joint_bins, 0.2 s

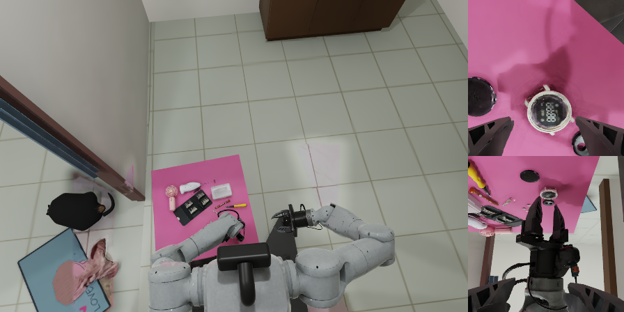R joints -59 -28 -1 -74 -140 44 -43, 230 -175 207, 0 91 -42, -100 1 1, 44. L joints 74 -71 -20 -76 62 13 -65, 225 36 40, 0 0 -100, -71 71 0, 51. Camera 23 14 1504, 40 -2 -92, -8 -100 -2

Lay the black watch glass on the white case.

128 128 128 128 128 128 128 143 120 107 127 155 128 123 131 164
